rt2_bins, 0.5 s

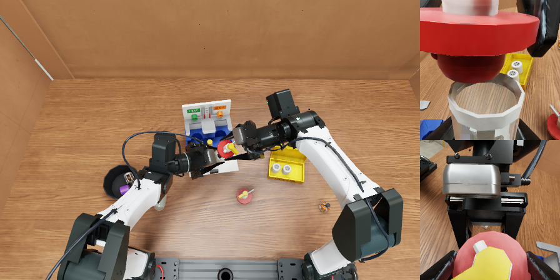R 301 7 257, -11 90 -42, 93 25 28, 52. L 307 31 187, 31 -90 -30, -94 -24 -26, 39. Camera -18 47 923, 46 1 -89, 1 -100 -1

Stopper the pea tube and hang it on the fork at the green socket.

0 129 128 128 128 128 128 147 128 128 128 128 128 128 178
